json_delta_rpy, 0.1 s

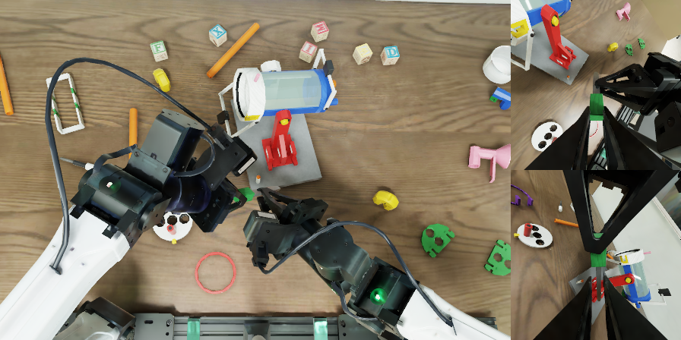R 219 -9 174, 72 60 -36, 63 -33 70, 15. L 211 40 203, 15 -62 -77, -71 -61 35, 17. Camera 40 33 856, 32 -3 -95, 0 -100 4

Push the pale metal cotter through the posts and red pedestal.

{"right": {"position": {"x": -8.5, "y": -4.1, "z": 3.1}, "rotation": {"roll": 0.1, "pitch": 0.5, "yaw": 0.3}, "grip": 0.57}, "left": {"position": {"x": 12.0, "y": 1.8, "z": -8.0}, "rotation": {"roll": -2.4, "pitch": -1.4, "yaw": -1.4}, "grip": 0.00}}
